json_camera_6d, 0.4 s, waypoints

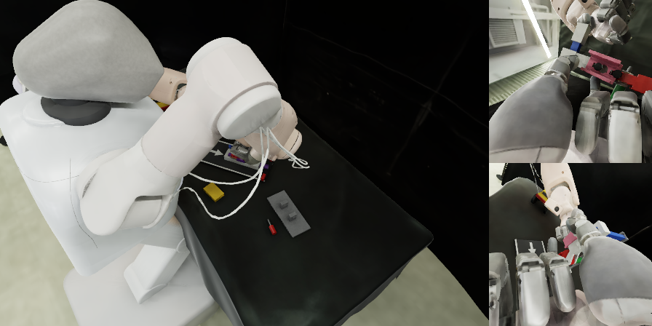R -37 -102 956, -77 -43 47, -4 -70 -72, 31, tips -46 -77 199, -43 -115 198, -22 -78 97, -3 -80 91, 16 -85 80. L -22 -158 1020, 28 44 -86, 82 36 45, 34, tips -45 76 196, -43 118 197, -25 78 97, -3 80 93, 15 86 83. Camera 950, -1 -61 -79
{"right": {"position": [-0.037, -0.102, 0.956], "rotation": [-0.635, 0.573, -0.518, -0.043, -0.695, -0.718], "gripper": 0.031, "thumb": [-0.046, -0.077, 0.199], "index": [-0.043, -0.115, 0.198], "middle": [-0.022, -0.078, 0.097], "ring": [-0.003, -0.080, 0.091], "little": [0.016, -0.085, 0.080]}, "left": {"position": [-0.022, -0.158, 1.020], "rotation": [-0.504, 0.825, 0.256, 0.818, 0.361, 0.448], "gripper": 0.034, "thumb": [-0.045, 0.076, 0.196], "index": [-0.043, 0.118, 0.197], "middle": [-0.025, 0.078, 0.097], "ring": [-0.003, 0.080, 0.093], "little": [0.015, 0.086, 0.083]}}

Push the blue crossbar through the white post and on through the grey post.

{"right": {"position": [-0.035, -0.099, 0.953], "rotation": [-0.645, 0.575, -0.504, -0.053, -0.691, -0.721], "gripper": 0.033, "thumb": [-0.047, -0.077, 0.199], "index": [-0.043, -0.114, 0.198], "middle": [-0.022, -0.078, 0.097], "ring": [-0.003, -0.080, 0.091], "little": [0.016, -0.085, 0.080]}, "left": {"position": [-0.022, -0.157, 1.019], "rotation": [-0.507, 0.822, 0.257, 0.818, 0.365, 0.445], "gripper": 0.035, "thumb": [-0.044, 0.077, 0.196], "index": [-0.043, 0.118, 0.197], "middle": [-0.025, 0.078, 0.097], "ring": [-0.003, 0.080, 0.093], "little": [0.015, 0.086, 0.083]}}
